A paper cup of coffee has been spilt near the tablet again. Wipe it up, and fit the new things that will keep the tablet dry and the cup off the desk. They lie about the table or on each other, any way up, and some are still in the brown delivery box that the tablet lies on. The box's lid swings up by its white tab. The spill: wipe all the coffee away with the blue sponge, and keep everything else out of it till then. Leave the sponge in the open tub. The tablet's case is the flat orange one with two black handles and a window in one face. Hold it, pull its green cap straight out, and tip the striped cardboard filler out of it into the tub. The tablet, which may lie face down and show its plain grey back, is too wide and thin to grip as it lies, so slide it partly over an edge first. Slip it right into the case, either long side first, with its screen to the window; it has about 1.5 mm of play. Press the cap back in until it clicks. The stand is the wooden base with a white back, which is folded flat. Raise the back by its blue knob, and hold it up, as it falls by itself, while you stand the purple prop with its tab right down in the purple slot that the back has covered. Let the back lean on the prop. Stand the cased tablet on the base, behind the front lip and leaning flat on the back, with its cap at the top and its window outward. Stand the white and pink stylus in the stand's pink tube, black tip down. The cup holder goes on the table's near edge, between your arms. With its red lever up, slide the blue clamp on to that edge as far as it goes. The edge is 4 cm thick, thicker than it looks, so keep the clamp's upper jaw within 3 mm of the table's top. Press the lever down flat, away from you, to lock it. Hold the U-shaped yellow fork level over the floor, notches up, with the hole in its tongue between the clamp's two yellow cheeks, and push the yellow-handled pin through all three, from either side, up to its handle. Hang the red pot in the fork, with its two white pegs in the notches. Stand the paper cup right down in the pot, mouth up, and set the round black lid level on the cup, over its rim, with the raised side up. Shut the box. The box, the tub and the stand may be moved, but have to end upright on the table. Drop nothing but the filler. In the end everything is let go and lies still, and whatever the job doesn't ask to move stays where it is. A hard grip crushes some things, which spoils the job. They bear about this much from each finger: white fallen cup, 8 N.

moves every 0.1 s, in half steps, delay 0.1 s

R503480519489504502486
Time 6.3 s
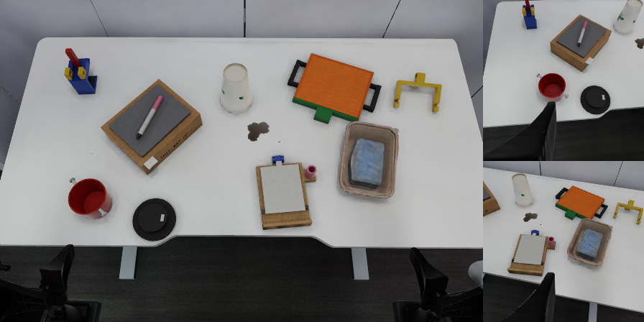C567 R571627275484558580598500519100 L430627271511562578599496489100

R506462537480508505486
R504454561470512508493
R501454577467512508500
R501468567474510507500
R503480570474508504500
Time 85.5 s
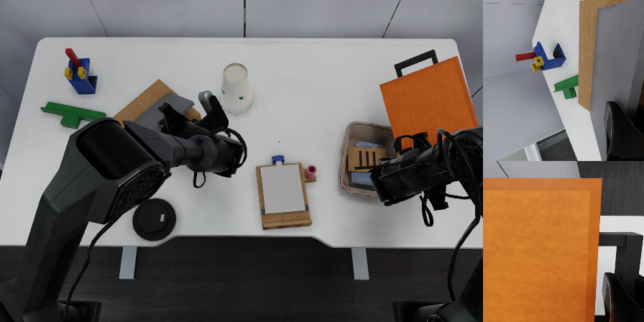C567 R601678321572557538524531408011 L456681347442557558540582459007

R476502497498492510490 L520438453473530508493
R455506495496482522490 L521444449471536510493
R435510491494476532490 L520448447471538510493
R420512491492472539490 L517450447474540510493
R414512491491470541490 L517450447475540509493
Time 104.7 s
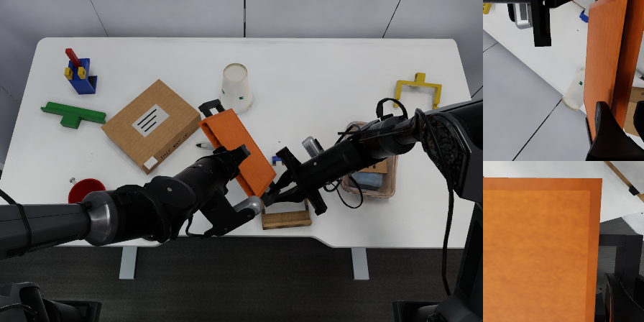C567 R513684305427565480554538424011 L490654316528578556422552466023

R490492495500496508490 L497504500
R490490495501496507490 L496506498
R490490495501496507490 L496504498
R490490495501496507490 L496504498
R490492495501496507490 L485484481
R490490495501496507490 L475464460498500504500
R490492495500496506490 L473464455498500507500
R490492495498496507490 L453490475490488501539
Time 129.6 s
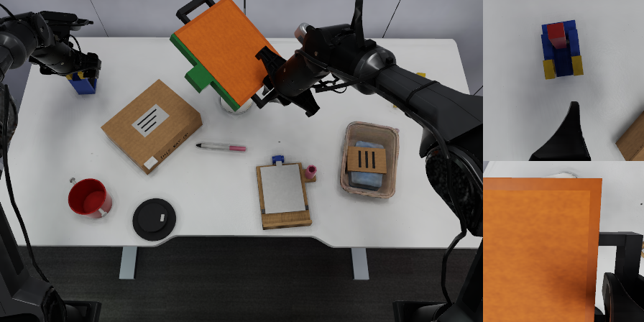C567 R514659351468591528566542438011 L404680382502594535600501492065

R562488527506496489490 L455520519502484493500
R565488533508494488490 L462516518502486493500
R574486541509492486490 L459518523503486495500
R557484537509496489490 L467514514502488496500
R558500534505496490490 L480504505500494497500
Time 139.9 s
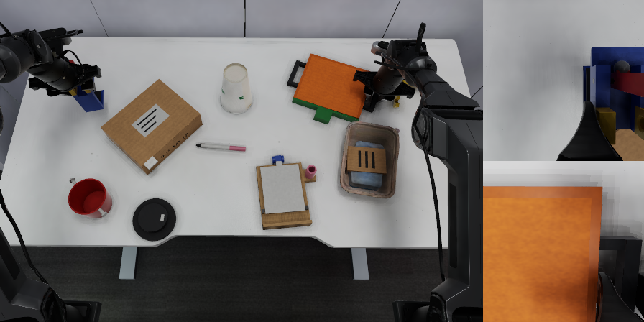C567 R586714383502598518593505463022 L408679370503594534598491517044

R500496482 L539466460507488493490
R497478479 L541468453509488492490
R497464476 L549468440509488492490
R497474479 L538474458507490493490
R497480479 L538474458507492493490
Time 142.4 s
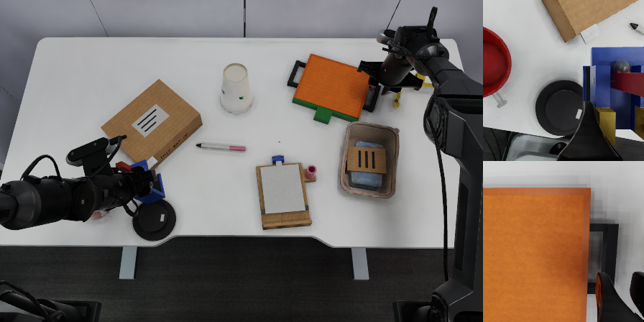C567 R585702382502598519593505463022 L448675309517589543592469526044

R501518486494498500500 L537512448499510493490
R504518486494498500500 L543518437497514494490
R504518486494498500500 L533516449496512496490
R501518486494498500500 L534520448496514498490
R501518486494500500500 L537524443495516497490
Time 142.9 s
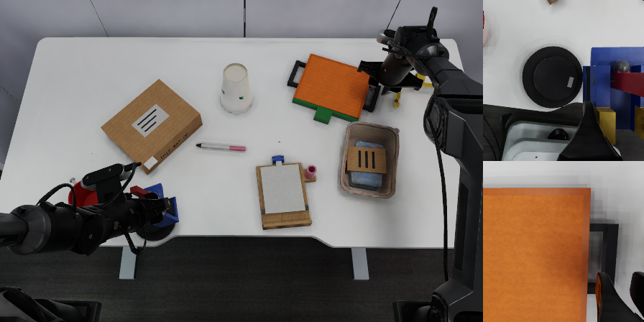C567 R585702382502598519593505463022 L456678298524589540592466519044

R501518486494498500500 L543528432493520498490
R501518486494498500500 L528520451496512498490
R501518486494498500500 L536524459498516504490
R501518486494500500500 L547532463501522507490
R501518486494500500500 L559538461502526509490
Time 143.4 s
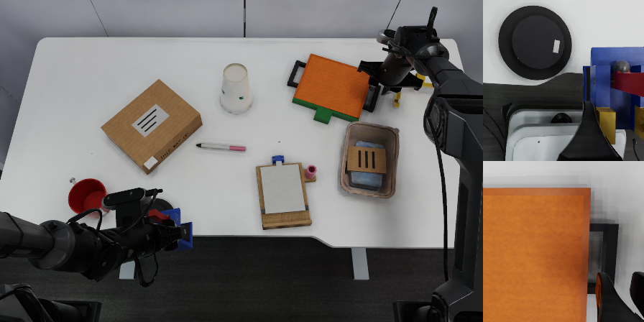C567 R585702382502598519593505463022 L463684287528590533594467508044

R501518486494498500500 L545524478503518506490
R502518485494498500500 L546530486505516509490
R501518486494498500500 L549542483506514516490
R501518486494498500500 L555554480509516522490
R501518486494498500500 L552552489512510522490
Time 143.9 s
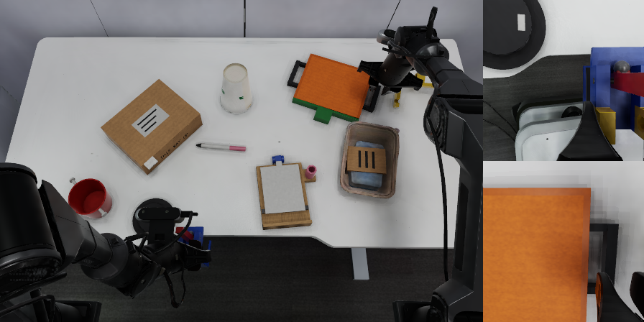C567 R585702382502598519593505463022 L473692281525592530597476494044

R501518486494500500500 L547550495513502521490
R501518486494500500500 L541546501512498519490
R501518486494498500500 L535542501510496518490
R502518485494498500500 L525530501508496515490
R504518486494498500500 L521524500505494512490
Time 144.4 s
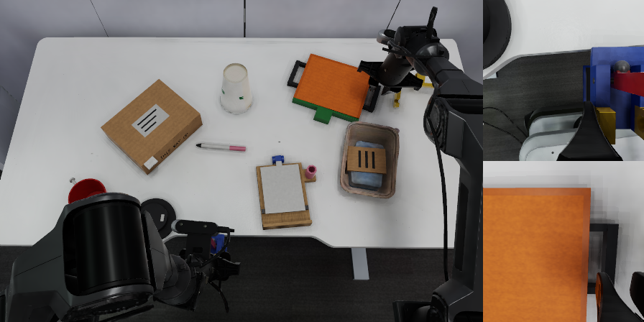C567 R585702382502598519593505463022 L483703279513592536599490490044

R501518486494498500500 L517522501504494510490
R501518486494498500500 L516520499504494507490
R501518486494498500500 L513516499503494506490
R501518486494500500500 L513512499501494504490
R501518486494500500500 L513512499501494504490
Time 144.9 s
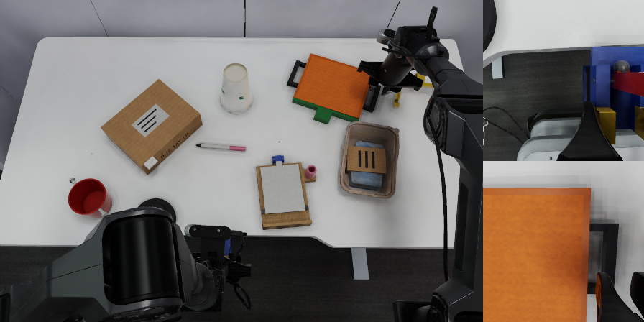C567 R585702382502598519593505463022 L487708279506592538600496494044

R501518486 L513512499501496504490
R501518486 L507508499
R501518486494498500500 L501502499500498503490
R501518486494498500500 L499498499499498501490
R501516486
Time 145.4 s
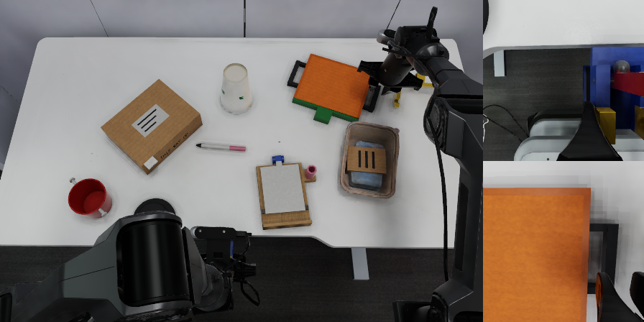C567 R585702382502598519593505463022 L488710279503592539600498497044

R501518486
R501518486
R501516486
R501518486
R499518487 L504498499
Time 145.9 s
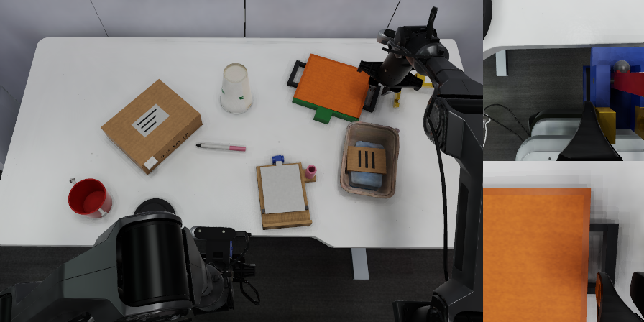C567 R585702382502598519593505463022 L488710279502592538600499497044

R501516486 L504498499
R501516486 L504498499
R501518486
R499518487 L504498499
R499518487
R499516487
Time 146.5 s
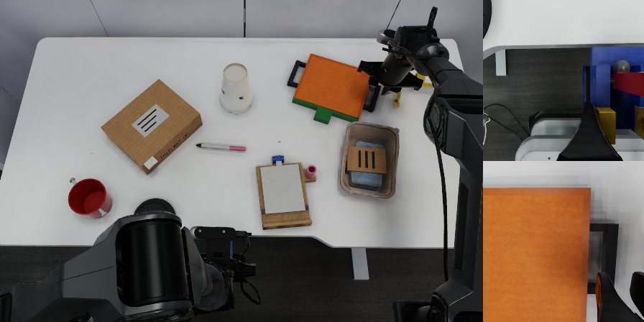C567 R585702382502598519593505463022 L488709279502592538600499498044

R501516486
R501518486
R501518486 L505500512500498497490
R501516486 L509498525500498494490
R501518486 L508498533
R501518486 L507500534500500497490
R501518486 L504500531
R501516486 L503500530
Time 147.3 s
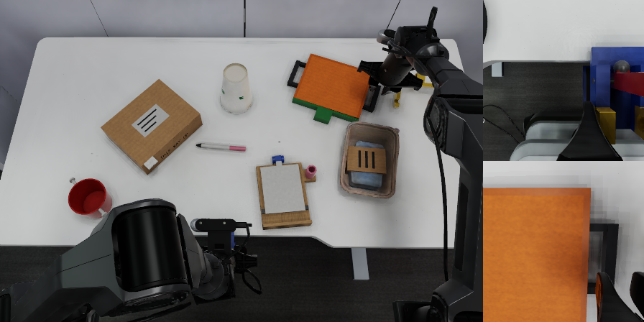C567 R585702382502598519593505463022 L489709284504592538600496500044

R501516486 L500502530
R499516487 L500500533
R501516489 L501500534
R501516489 L499502535
R501516489 L501502537
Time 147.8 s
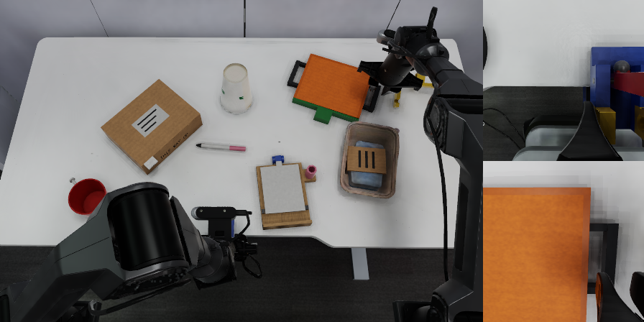C567 R585703382502598519593505463022 L489709290504592538600496500044

R501514489 L498502537
R501514489 L498504534
R501514489 L497504530
R501514489 L497504521
R501514489 L495504512500502503490
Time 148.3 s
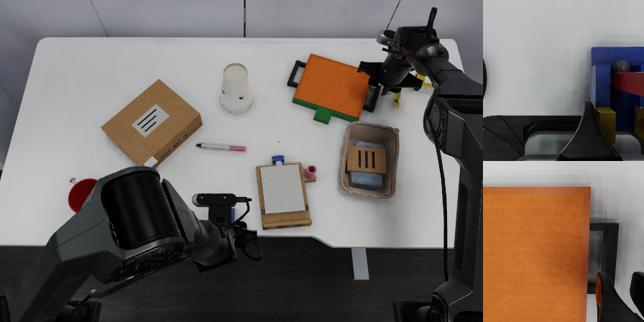C567 R585703382502598519593505463022 L489709296505592538600495499044

R501512489 L491502508
R500510492 L491502508
R500506494 L494502508
R500504497 L490502504503500503490
R500502497 L487504498
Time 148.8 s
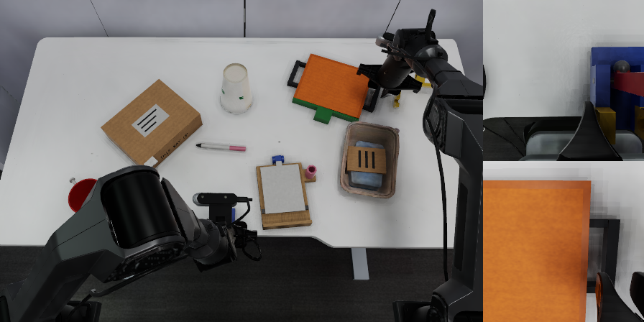C567 R585704381502598518593504463022 L490709296505593537600496498044

R500502497 L488504495
L487504501
L493502504
L493502504
L493502504
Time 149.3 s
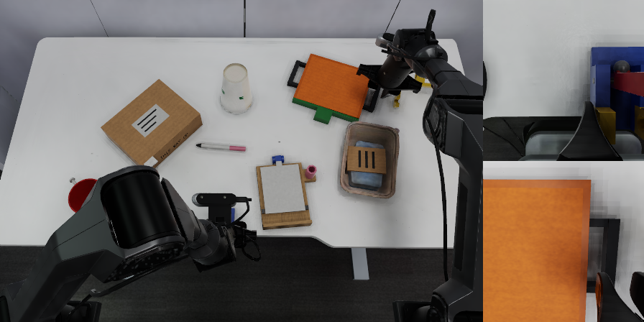C567 R585704381502598517593504463022 L489709296505593538600496499044

L493502504
L494502503
L494502503
L493502504
L493502504
L493502504
L493502504
L493502504
L494502503
L493502504
L494502503
L493502504503498503528
L493502504501498501528
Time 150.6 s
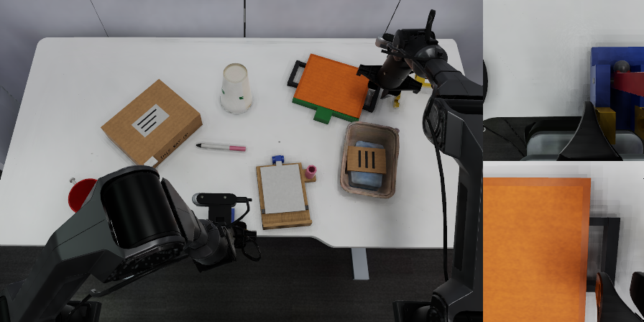C567 R585704380502599517593504463022 L489709296504593538600496498046

L496502504501498501524
L496502501501500501505
L496502501
L494504503
L494504503
L494488500496498496500
L492474497491496490500
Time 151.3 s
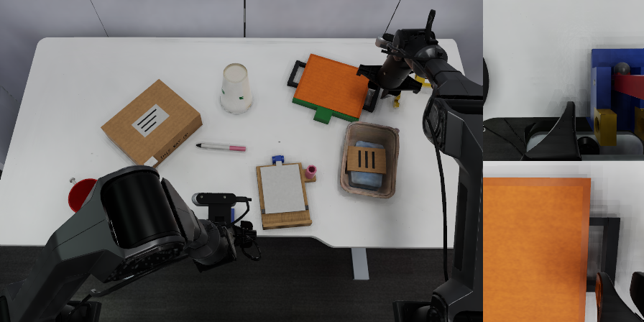C567 R585704380502599517593504463022 L489709296504592538600496499071

L492476491484494485500
L489486488478494482500
L488496484473492482500
L490498482471492480500
L496494487471492483500
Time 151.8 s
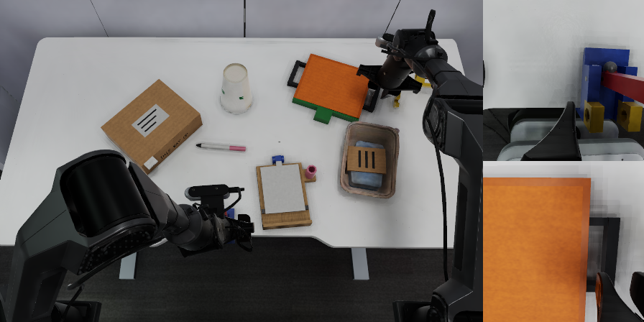C567 R585704380502599517593504463022 L490704296515595528598483504071

L502492490471494486500
L501490489469498493500
L502488490470500497500
L499486487473506508500
L497486484475510517500
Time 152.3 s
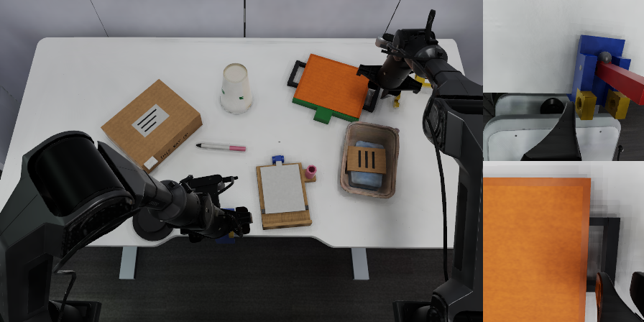C567 R585704380502599517593504463022 L491701296524597511596475511071

L491490484484516527500
L485492484494520532500
L485498484501520531500
L487502485504518529500
L485504489502510520500
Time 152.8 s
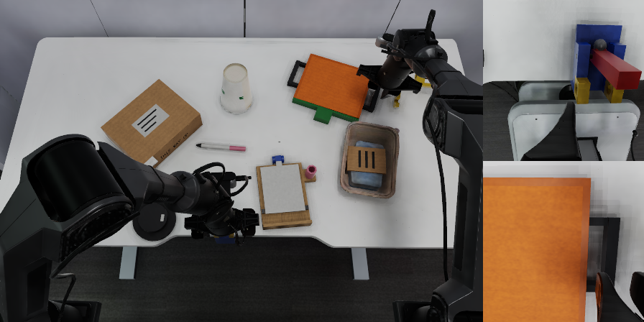C567 R585704380502599517593504463022 L492698294510599503599490502071

L482510492499504511500
L483512493498502507500
L486510494498502507500
L486512494497500505460
L486512494497500505460
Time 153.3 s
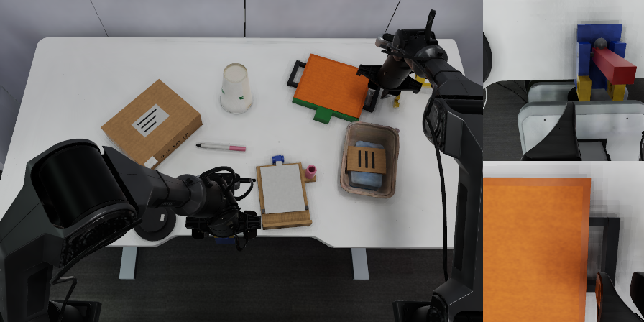C567 R585704380502599517593504463022 L491697293506600504600494499064

L486510494497500505460
L486510494497502505462
L486510494497502505475
L486510494497500505493
L486510494497500505500
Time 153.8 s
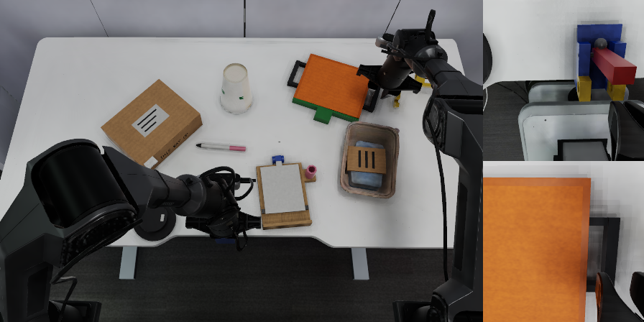C567 R585704380502599517593504463022 L491697293506600504600494499000

L486510494497500505500
L486510494497500505500
L484512515495498507500
L483514534495498507500
L488506546497498505500
L490500546
L491498543
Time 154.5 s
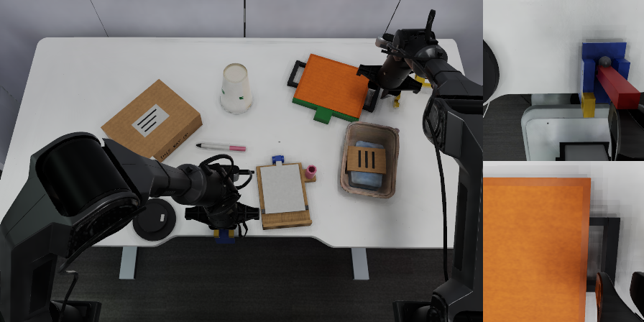C567 R585704380502599517593504463022 L490698299504600503600496499000

L492500542
L494508541
L494514541
L494522541
L492528539
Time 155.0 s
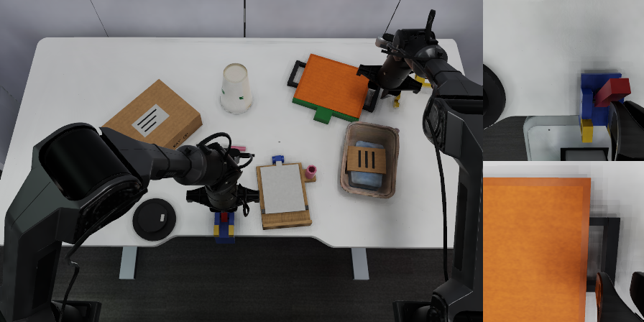C567 R585704380502599517593504463022 L490698307503600502600497499000

L495534542500500500500
L499540544503500497500
L499544541506500497500
L499546535506500497500
L496532520
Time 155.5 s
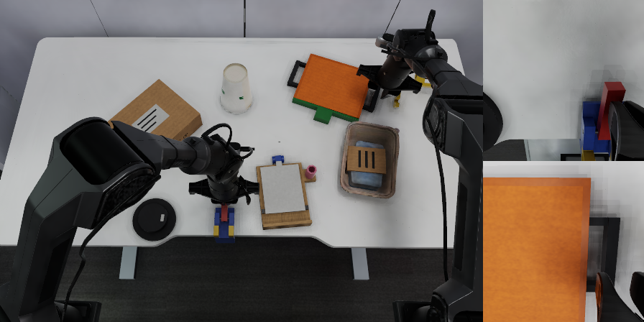C567 R585704380502599517593504463022 L490704313503600501600497499000

L494518505501502501500
L493514501
L493514501
L491514502
L491514502
L490488495
L489462491497502503500
L489444491
L491436492
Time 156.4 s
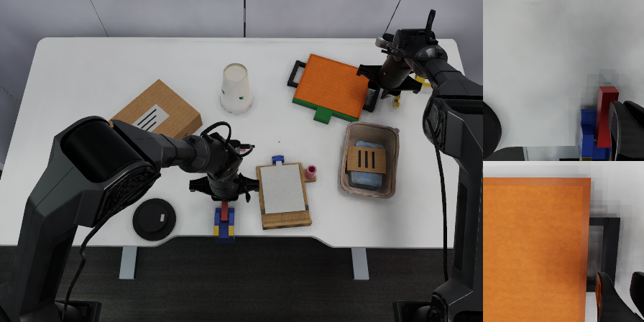C567 R585704380502599517593504463022 L491702314504600503600496499000

L492462497500500503500
L490488501
L492502500
L490504498
L492504497
L493504498
L492504500
L492504500
L493504498
L492504500
L492504500
L493504498
L492504500
L492504500
L493504498
L493504498
L468500507497486503540
L445494514497472503540
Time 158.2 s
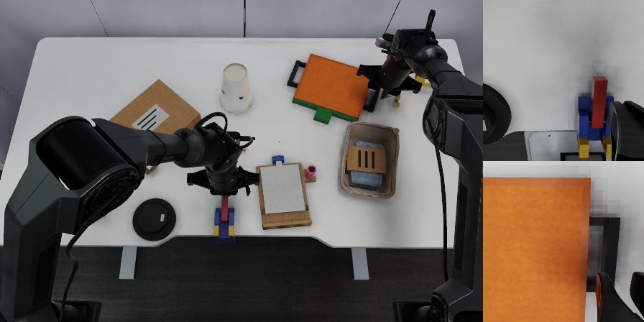C567 R585704380502599517593504463022 L490695315504600503600496499006

L422492521496460504536
L412490525496452504517
L412490528494452503505
L412492525496452501500
L414492524496452501500
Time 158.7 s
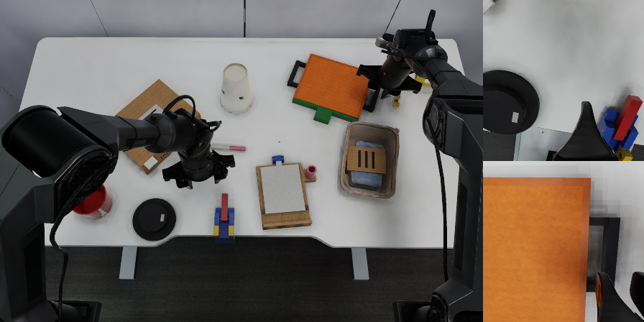C567 R585704380502599517593504463022 L476693321502600503597497525047

L414492521497452503500
L417490524499452501500
L418490522499452501500
L443494514499466501500
L450496510499470501500
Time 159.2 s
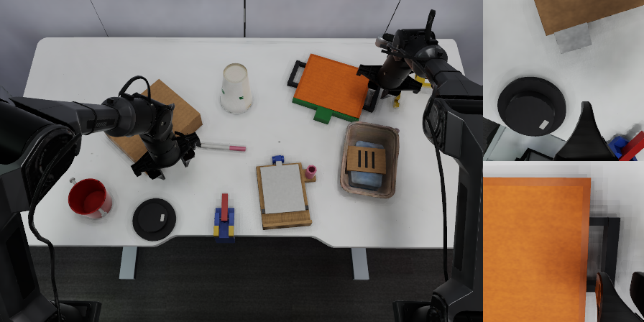C567 R585704380502599517593504463022 L460691328501600503584497554047

L454496506499474501500
L455496503497474500500
L459498502496476501500
L466498501497480500500
L472498501499484501500
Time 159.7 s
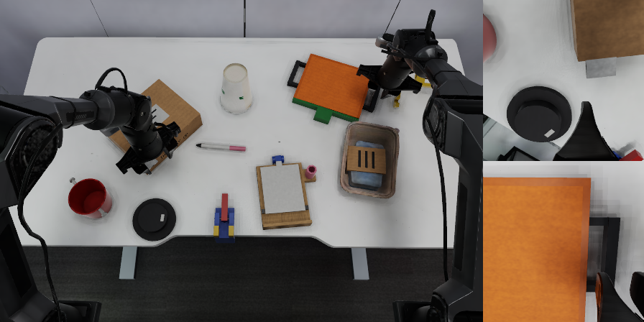C567 R585704380502599517593504463022 L452690331501600504575497566047

L476496503499486501500
L479498503499486501500
L479498503499486501500
L484496503500490500500
L491500505500496500500
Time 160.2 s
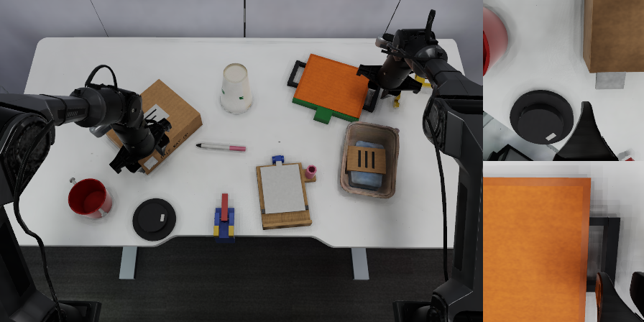C567 R585704380502599517593504463022 L449690332500600504569497572047

L497502505501502501500
L498502504
L500502503
L497502503
L497502503
L497504503
L497504503
L497504503
L496504501
L496504501
L497504500
L497504500
L497504500
L497504500
L496520498
L494536500
L494534500
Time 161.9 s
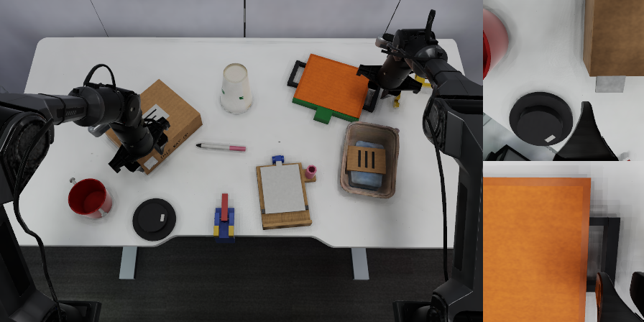C567 R585704380502599517593504463022 L448691333500600504568497573047

L494534500
L494532500
L494532500
L494528500
L493524501
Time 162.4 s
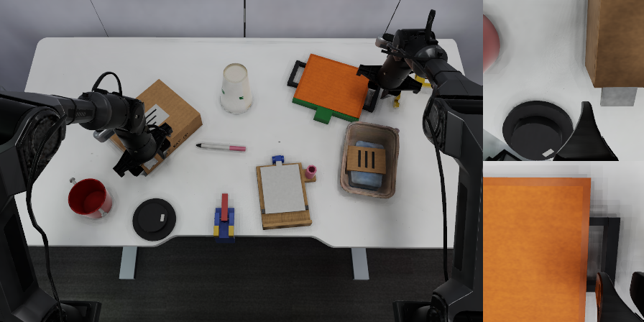C567 R585704380502599517593504463022 L448697333500600504569497573047

L494522503
L494522505
L497512503
L499504501
L499500501501500501495
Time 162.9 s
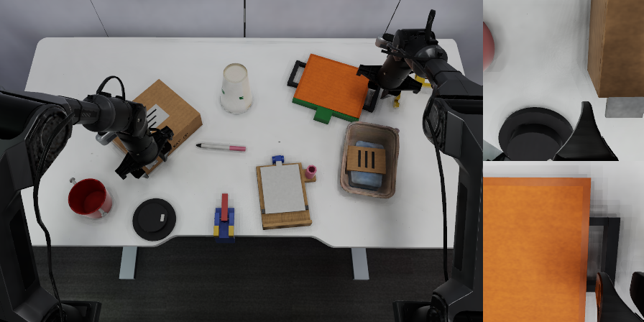C567 R585704380502599517593504463022 L448700333500600503569498573047

L497500500501500501495
L497500500500500500494
L497500500500500500494
L497500500500500500494
L497500500500500500494
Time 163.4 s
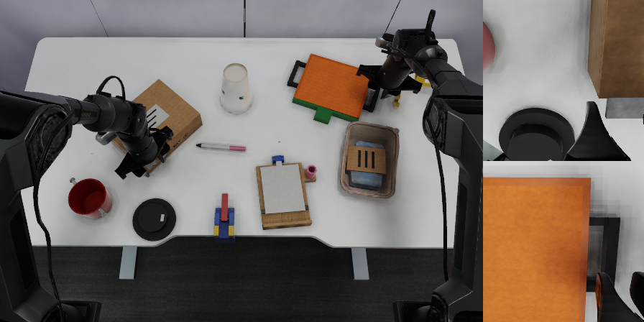C567 R585704380502599517593504463022 L448700333500600503569498573038

L497500500500500500494
L499500501500500500494
L499500501500500500494
L499500501501500501494
L500500500501500501494
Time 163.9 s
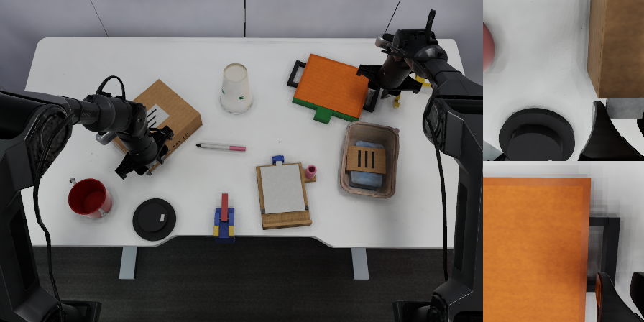C567 R585704380502599517593504463022 L448700333500600504569498573028

L497500500500500500495
L497500500500500500495
L497502500500500500507
hold
hold
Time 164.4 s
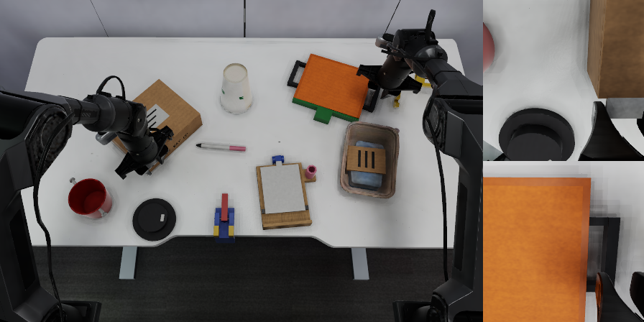C567 R585704380502599517593504463022 L448700333500600504569497573028

hold
L497482494501500504500
L498462489504502507500
L495442491507500510500
L493430495508500512500
L488424505508500512500
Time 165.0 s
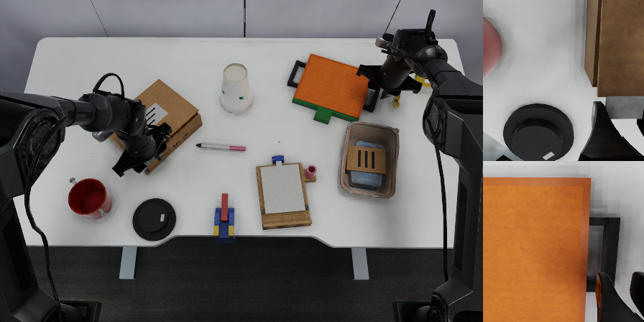C567 R585704380502599517593504463022 L448694333497600507569497573028

L487420512511500512500
L479418522512500513500
L473416530513498515500
L466420534513498515500
L458422537515498514500
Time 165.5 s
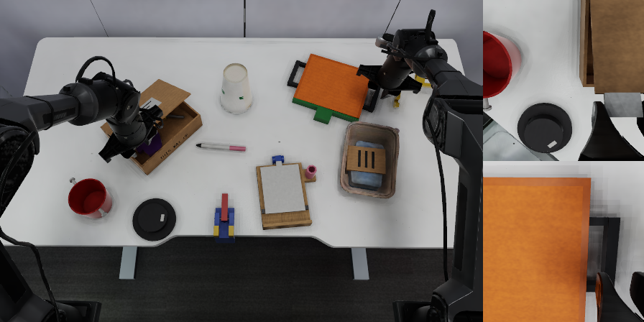C567 R585704380502599517593504463022 L444679337489598514569497573028

L454426541514500512500
L451428544512502513500
L452438543512502513500
L455448540512502513500
L458458537511502512500
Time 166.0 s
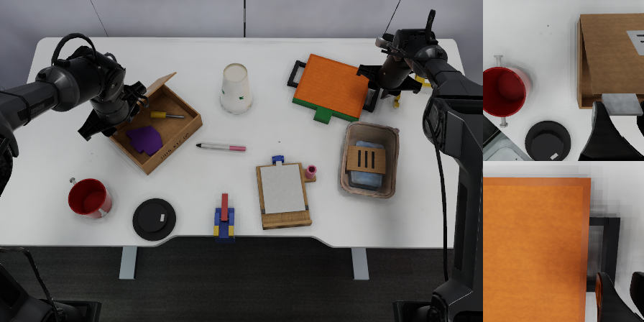C567 R585704380502599517593504463022 L437667343481596521569498573028

L458462537509502510500
L457470539509502510500
L455476537508500512500
L454482539508500512500
L454486539507500510500
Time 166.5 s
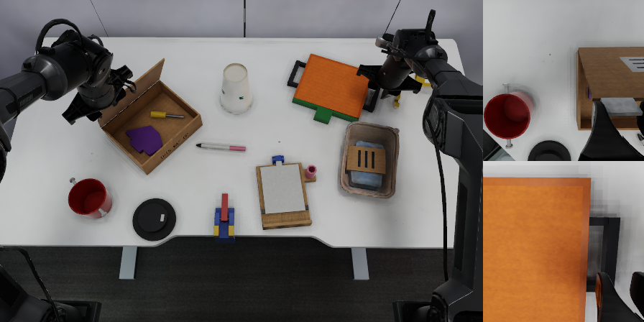C567 R585704380502599517593504463022 L430662350476594526569498572028

L454490541507500510500
L455492543509500510500
L455494543509500510500
L456498544511500509500
L455500543511500509500
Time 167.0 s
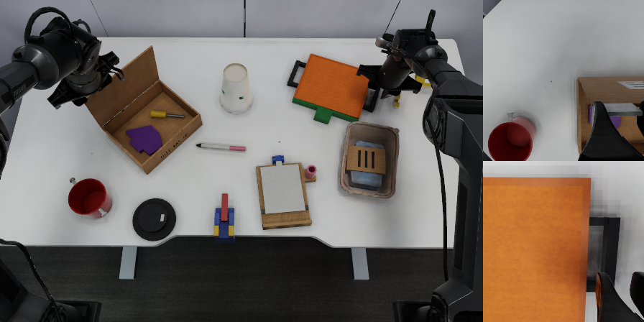C567 R585704380502599517593504463022 L422660357471591531570499571028

L455502543509500508500
L457504542509500508500
L457506542508500509500
L458510540508500509500
L458512537509498508500
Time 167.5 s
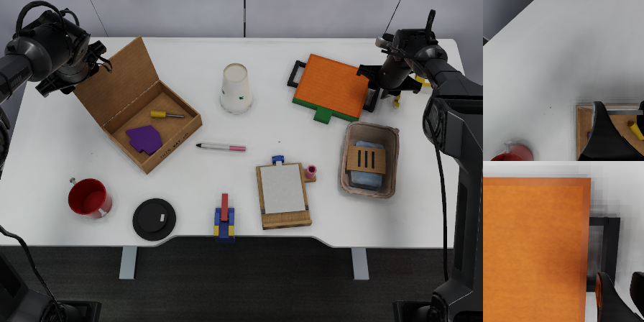C567 R585704380502599517593504463022 L414660365466587536570498572028

L475508523505498506500
L490506507
L497504500501500501520
L497504500500500500520
L499504499499500501511
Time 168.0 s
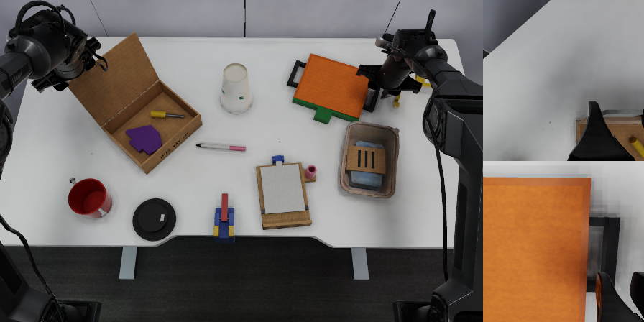C567 R585704380502599517593504463022 L411661368464585538570498572041

L497504497
L497504497
L497504497
L509484486
L521464473496500501500
L523452469
L527448470
L515468484
